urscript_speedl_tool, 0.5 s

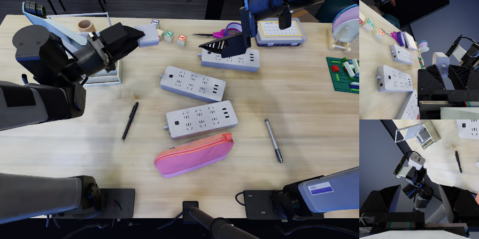R 51 260 343, -85 49 17, 34 78 -53, 88. L -95 312 361, 77 -1 63, 26 -91 -33, 28. Camera 522, 2 91 40, 100 -3 0

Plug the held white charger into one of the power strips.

speedl(in_tool([0.013, -0.028, 0.042, -0.04, -0.23, 0.37]), a=5) # right
rq_move(24) # right
speedl(in_tool([0.004, 0.000, 0.000, 0.00, 0.01, 0.01]), a=5) # left
rq_move(222) # left
